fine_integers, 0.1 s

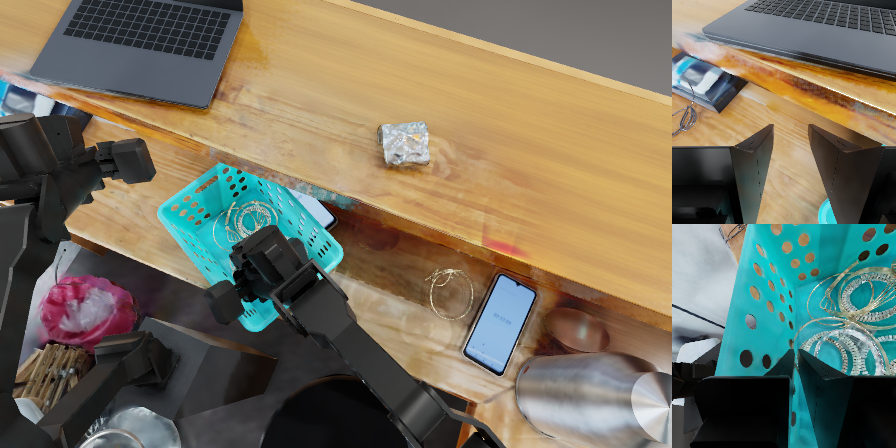R 204 224 81, 3 74 -67, 83 -40 -40, 2. L 283 473 221, 69 39 -61, 50 -87 2, 31. Camera 115 3 779, 32 13 -94, 38 -93 0
20426,22370,8075,-20995,-10918,-5163,221,28315,47309,22099,-25476,-6945,-12630,3138

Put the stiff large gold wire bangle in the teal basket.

20426,22370,8077,-20994,-10918,-5164,3114,28315,47308,22102,-25472,-6959,-12622,3176
